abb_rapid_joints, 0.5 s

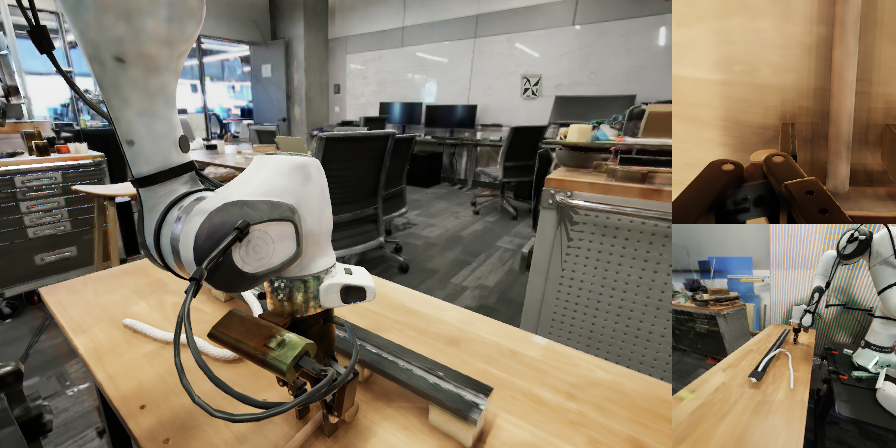R joints -16 33 -5 -134 -17 169 -5, 465 -186 17, -1 -12 -99, -3 99 -12, 45. Camera 200 -453 410, 72 63 -31, 66 -75 0
MoveAbsJ [-16.3,33.3,-5.0,-133.8,-17.5,168.9,-4.7], vmax, fine, tool0;
g_MoveTo 45.3;

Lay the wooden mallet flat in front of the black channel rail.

MoveAbsJ [-19.7,18.4,-1.1,-137.8,-15.1,158.3,-8.2], vmax, fine, tool0;
g_MoveTo 83.6;
